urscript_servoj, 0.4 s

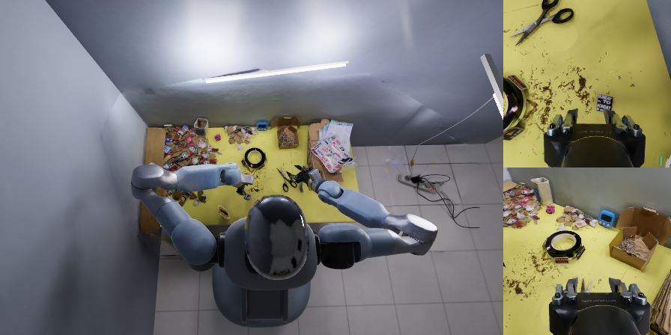R joints -46 20 -27 116 58 -15 12, 418 -171 127, 60 43 -67, 59 -81 1, 56. L joints -11 -47 81 -107 -23 42 32, 330 74 52, 0 -21 -98, -97 23 -5, 47. Camera -22 53 1408, 33 -1 -94, -2 -100 0
servoj([-0.7991, 0.3444, -0.4680, 2.0312, 1.0090, -0.2685, 0.2165]) # right
rq_move(118) # right
servoj([-0.1991, -0.8278, 1.4164, -1.8676, -0.4026, 0.7335, 0.5594]) # left
rq_move(139) # left

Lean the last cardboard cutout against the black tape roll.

servoj([-0.4730, -1.0675, 1.7783, -1.8739, -0.7237, 0.7371, 0.3291]) # left
rq_move(142) # left
